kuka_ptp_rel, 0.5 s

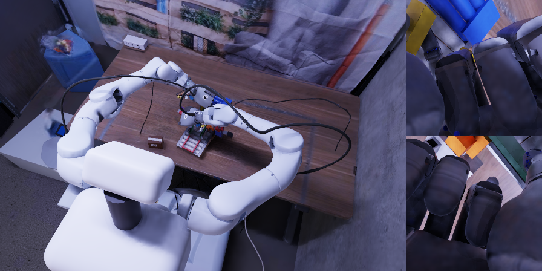R joints 28 -39 -107 -100 -51 22 7, 492 65 98, 41 -2 -91, -18 -98 -6, 34, tips -51 -142 240, -48 -187 240, -19 -136 143, 4 -133 146, 21 -137 140. L joints -12 28 70 -63 106 -53 32, 638 43 101, 65 7 -75, 4 -100 -5, 10, tips -76 156 213, -76 175 214, -35 142 113, -14 142 110, 7 145 107. Camera -170 -242 1221, 48 18 -86, 34 -94 0

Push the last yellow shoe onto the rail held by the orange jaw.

R: PTP_REL {A1 -1.34, A2 1.54, A3 -0.38, A4 3.39, A5 -1.51, A6 -0.02, A7 -1.99}
R: GRIP(26.4)
R: SET_thumb({thumb_x 1.7, thumb_y -3.4, thumb_z -1.0})
R: SET_index({index_x 1.4, index_y 4.3, index_z -1.0})
L: GRIP(0.0)
